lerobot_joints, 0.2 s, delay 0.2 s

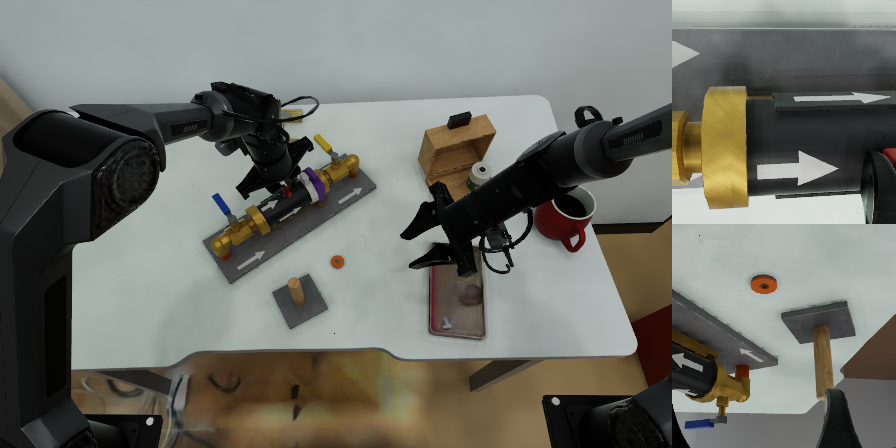R joints 8 113 -47 62 50 36, 260 -108 151, -10 66 -74, -99 -14 0, 45. L joints -24 133 -91 1 42 -62, 419 104 103, 13 -6 -99, 59 -80 12, 14. Camera -10 0 728, 48 2 -87, -3 -100 -3
{"right_j1.pos": 8.4, "right_j2.pos": 113.1, "right_j3.pos": -47.3, "right_j4.pos": 62.3, "right_j5.pos": 49.5, "right_j6.pos": 35.9, "right_grip.pos": 45, "left_j1.pos": -23.5, "left_j2.pos": 132.7, "left_j3.pos": -91.2, "left_j4.pos": 1.1, "left_j5.pos": 42.1, "left_j6.pos": -61.9, "left_grip.pos": 14}

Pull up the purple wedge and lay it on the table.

{"right_j1.pos": 8.4, "right_j2.pos": 113.1, "right_j3.pos": -47.3, "right_j4.pos": 62.3, "right_j5.pos": 49.5, "right_j6.pos": 35.9, "right_grip.pos": 45, "left_j1.pos": -23.5, "left_j2.pos": 130.3, "left_j3.pos": -91.7, "left_j4.pos": 0.7, "left_j5.pos": 44.9, "left_j6.pos": -61.6, "left_grip.pos": 40}
